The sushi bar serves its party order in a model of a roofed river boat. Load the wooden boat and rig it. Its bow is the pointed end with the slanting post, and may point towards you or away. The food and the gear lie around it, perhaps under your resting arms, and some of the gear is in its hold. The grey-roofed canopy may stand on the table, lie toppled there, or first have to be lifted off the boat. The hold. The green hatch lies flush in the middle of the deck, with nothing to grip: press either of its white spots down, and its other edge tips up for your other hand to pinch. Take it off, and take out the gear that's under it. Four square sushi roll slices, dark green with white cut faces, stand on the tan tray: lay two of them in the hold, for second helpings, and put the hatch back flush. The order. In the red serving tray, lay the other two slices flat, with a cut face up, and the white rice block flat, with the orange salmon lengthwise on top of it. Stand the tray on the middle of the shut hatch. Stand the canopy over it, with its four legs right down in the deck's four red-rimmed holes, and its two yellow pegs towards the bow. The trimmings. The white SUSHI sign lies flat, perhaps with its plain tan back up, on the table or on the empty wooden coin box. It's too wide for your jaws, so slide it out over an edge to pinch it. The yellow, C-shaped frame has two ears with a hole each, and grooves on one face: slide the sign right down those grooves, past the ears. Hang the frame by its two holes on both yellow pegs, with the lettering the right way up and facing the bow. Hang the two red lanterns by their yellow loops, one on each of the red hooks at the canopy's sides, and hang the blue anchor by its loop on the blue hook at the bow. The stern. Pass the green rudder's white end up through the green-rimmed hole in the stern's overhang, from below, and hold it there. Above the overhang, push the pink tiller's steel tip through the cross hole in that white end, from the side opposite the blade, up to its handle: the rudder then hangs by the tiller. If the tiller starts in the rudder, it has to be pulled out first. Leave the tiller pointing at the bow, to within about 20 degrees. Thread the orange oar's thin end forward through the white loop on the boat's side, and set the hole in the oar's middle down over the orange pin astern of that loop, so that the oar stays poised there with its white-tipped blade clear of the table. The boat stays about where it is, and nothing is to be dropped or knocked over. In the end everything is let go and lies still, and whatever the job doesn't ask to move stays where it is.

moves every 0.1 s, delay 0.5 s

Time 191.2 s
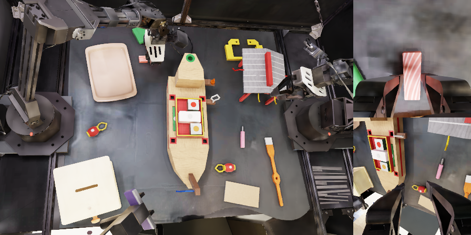C569 R598662328447585503585553504032 L510714382501600501485499599023

L500481497
L500462495
L503452479501501499490
L506451467501502498490
L508461457501503498490
L506470456501503499490
L503476459500503499490
L502485473
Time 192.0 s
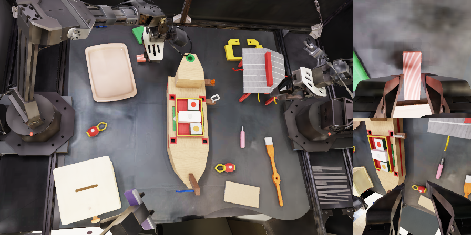C569 R598662328447585503585553504032 L508708380499600500485500599023

L504485473
L507484468500501500490
L509480461
L515482459500504499490
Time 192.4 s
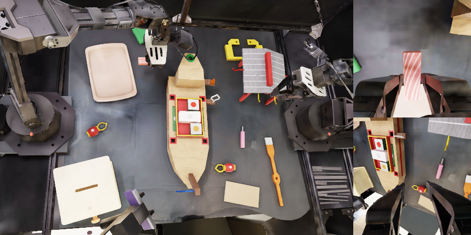C569 R598662328447585503585553504032 L509695367500600501488499599023

L519484460500503499490
L523485462500503499490
L519487475
L523490477
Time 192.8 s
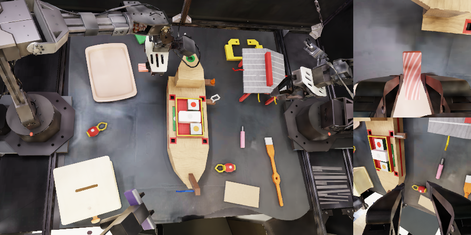C569 R598662328447585503585553504032 L510690358500600500489500599023

L529493476501501499490
L535494470500502499490
L527497475500503499490
L527499478
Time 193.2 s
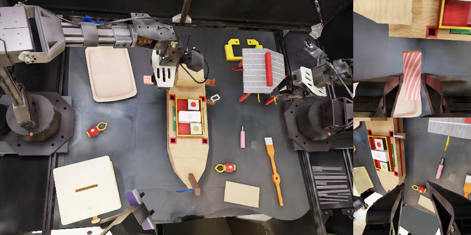C569 R598662328447585503585553504032 L515685345499600500493500600023

L532501476500501499490
L535502474
L528502476
L523502480500502499490
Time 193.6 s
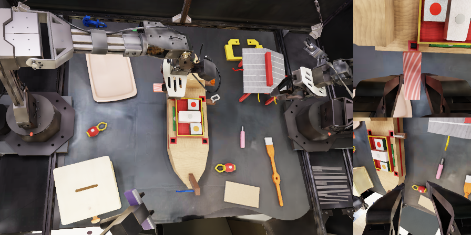C569 R598662328447585503585553504032 L523682337500600500495500600023

L521503483
L520503483
L519502483
L516501485
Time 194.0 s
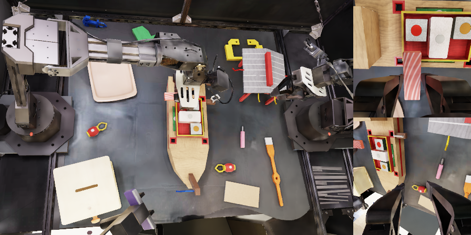C569 R598662328447585503585553504032 L531682331500600501496499600023

L514500488
L513501489500501499490
L512501489
L512501489
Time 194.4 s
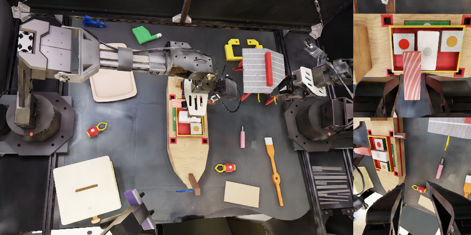C569 R598662328447585503585553504032 L537683326500600501497499600023

L512501488
L510501491
L508500494
L506500495
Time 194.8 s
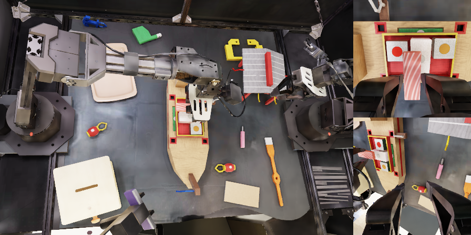C569 R598662328447585503585553504032 L540684324500600501498499600023

L506499495
L506499495
L506499495
L505499496
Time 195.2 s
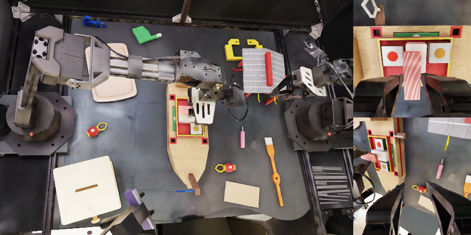C569 R598662328447585503585553504032 L542684322500600501499499600023

L503500497
L501500498
hold
hold
hold
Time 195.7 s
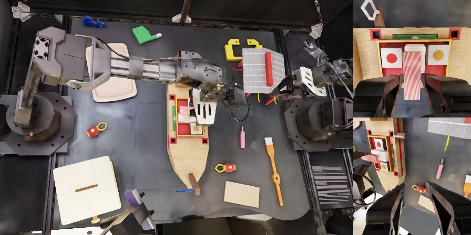C569 R598662328447585503585553504032 L543684321501600501499499600023

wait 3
L500508499500499501490
L499514499501498502490
L498518499501498502490
L496516499
L496514500
L497513501
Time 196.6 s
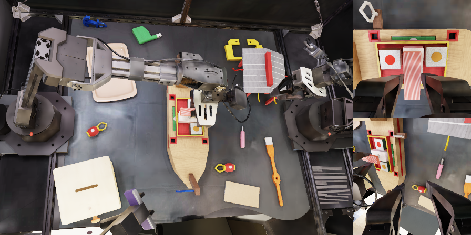C569 R598662328447585503585553504032 L543684321501600501498499600023

L497513501
L496514501
L496511501
L496509501
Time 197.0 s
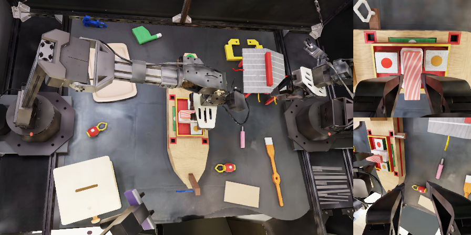C569 R598662328447585503585553504032 L544688320501600501496499600023

L496506501
L498503501
L500500501500500501490
L501499502500499500514
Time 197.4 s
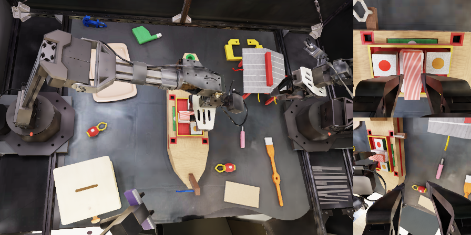C569 R598662328447585503585553504032 L544691320501600501496499600023

L502499501500500500508
L501500501500500500506
L502499501
L502498501
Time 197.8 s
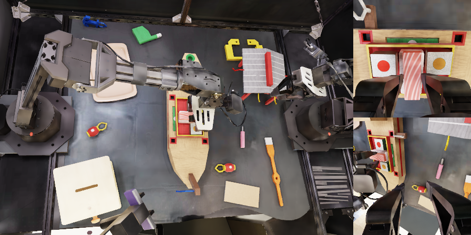C569 R598662328447585503585553504032 L543692320500600501496499600023

L501499502
L501498502
hold
L501498501
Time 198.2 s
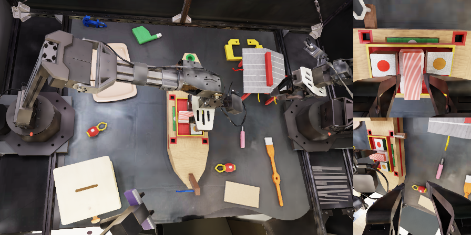C569 R598662328447585503585553504032 L543692320500600501496499600031

L502498501
L501498501
hold
L502498501
L501499501
L501499501
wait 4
R504509490499500496500 L501495501
R510519479499499492500 L501490501
R514527471499497490500 L501488501
R516531469500496488500 L500486500
R516531470501497489500 L500484501
R516533470501497488500 L501483501
R516530471501497489500 L493485513499498498500
R516530472500497488500 L484485525499495497500
R516529473500497489500 L477487535500494498500
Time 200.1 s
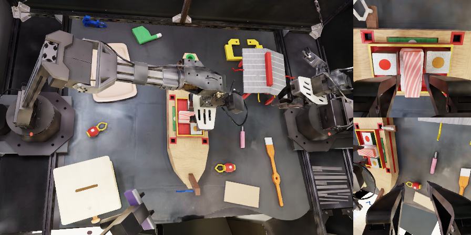C569 R601667322453588502588547502032 L543690320499600501496499600031

R513523482501498491500 L482491529500495498500
R513522481501498492500 L479494528500495499500
R514524478501498491500 L476495528500495499500
R517528473501498489500 L472495533500494499500
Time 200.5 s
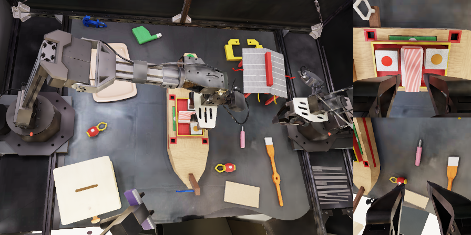C569 R606676311464593501593536504032 L542687321499600501495499600031

R513522481501498492500 L478496528500495499500
R513521481500498492500 L478498529500494499500
R515524478500499491500 L477500529500494499500
R517528474500498489500 L473500534500493499500
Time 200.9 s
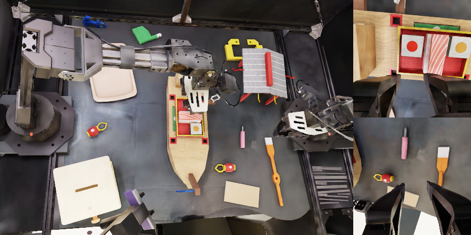C569 R610682305473596500596527505032 L537685330500600501489499599031

R514521481500498492500 L479500527500495499500
R514521482500499492500 L480502528500494500505
R516523478500499491500 L480504530500494500505
R518527473500498490500 L478504537500492499500
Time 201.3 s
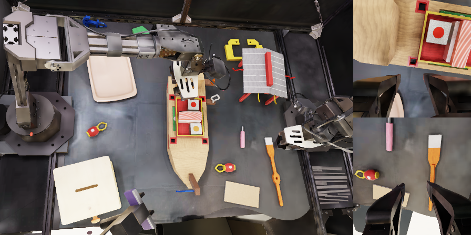C569 R614690296483599500598517507032 L529684340501600501482499598031

R513518481500498493500 L482504530500494499500
R507508490500499497500 L485504530500494499500
R502501496 L487506531500494500500
R501499498 L485510537500493500500
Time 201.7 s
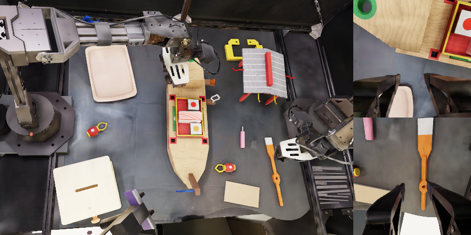C569 R619698289493600500599507508032 L522684349502600501475499597034

R501498498 L488509529499494500500
R502498498 L491511530499495500500
R501499499 L493513533499495501500
R501498498 L495513539500493500500
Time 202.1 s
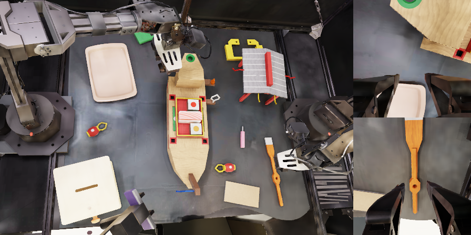C569 R623704284500600501600499510032 L517686360503600502468499595035

R501498498 L494510531500494500500
R501498498 L495511531500495500500
R501498498 L497513534500496500500
R502499499 L496514537500495500500
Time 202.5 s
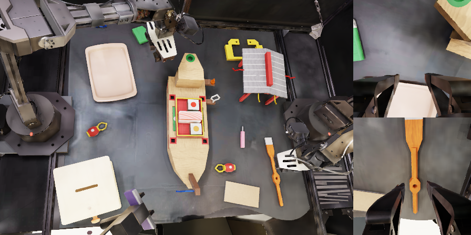C569 R623704283500600501600500510032 L513688370503600502462499592035

R502499499 L494511531500495500500
R501499499 L495510526500496500500
R501499499 L496509522
L496508520500498499500
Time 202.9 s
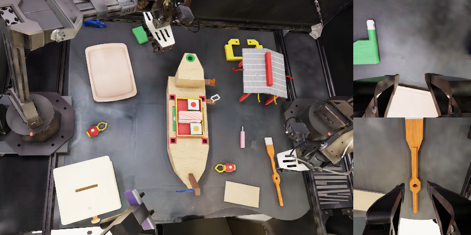C569 R623704283500600501600500510032 L511692381503600502455499590035

R501499499 L495508519
L495506516500497500500
L496505513
L497504511
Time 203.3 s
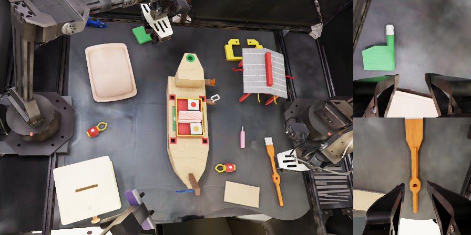C569 R623704283500600501600500510032 L509695391503600502451499587035

L497503511
L496504511500498500500
L495504511
L497503508
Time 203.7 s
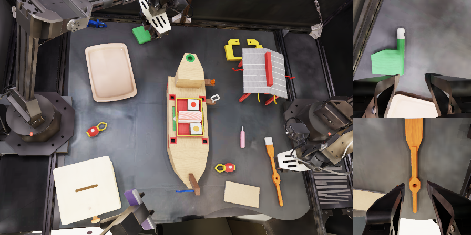C569 R623704283500600501600500510032 L508698396503600503449499586035

L498501505
L498500504
L498500504
L498500504
